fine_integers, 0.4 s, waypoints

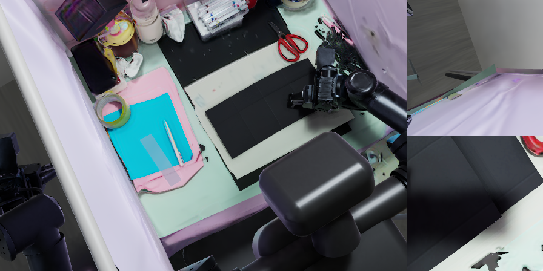R 274 -287 -9, -1 2 -100, -63 -78 -1, 103. L 460 430 289, 52 -23 -82, -40 -92 1, 107. Camera 105 183 1462, 17 -10 -98, -51 -86 0
27430,-28699,-907,-29476,10414,289,10349,46039,43020,28880,28198,-5903,8828,10660

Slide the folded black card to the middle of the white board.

27308,-28831,-158,-29538,10358,229,10099,46039,43020,28880,28198,-5903,8828,10660
